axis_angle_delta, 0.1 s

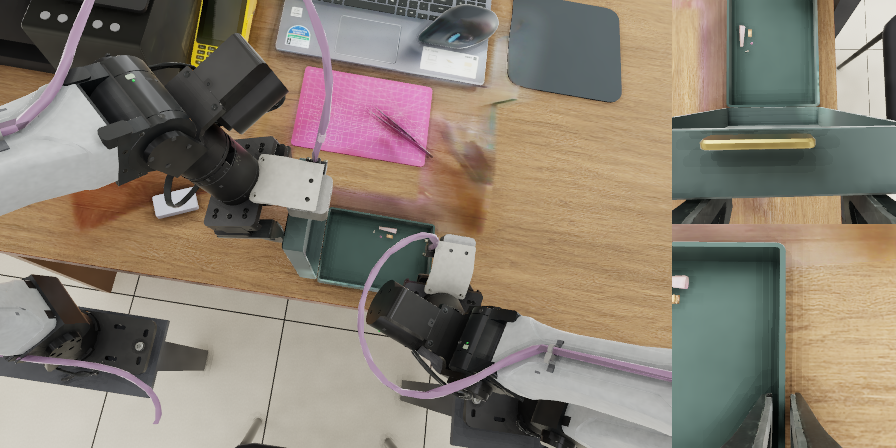R 152 -153 17, 58 0 -82, 0 -100 0, 9. L 176 65 159, -4 -48 -88, -100 2 3, 55. Camera 3 11 705, 30 -2 -95, 15 -99 7

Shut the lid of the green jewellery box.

right position: 0.1 -0.1 0.7; rotation: -0.27 -0.93 -0.25 0.3; gripper: 2.6
left position: 0.5 -4.1 0.8; rotation: 0.07 -0.27 0.96 2.0; gripper: 5.6
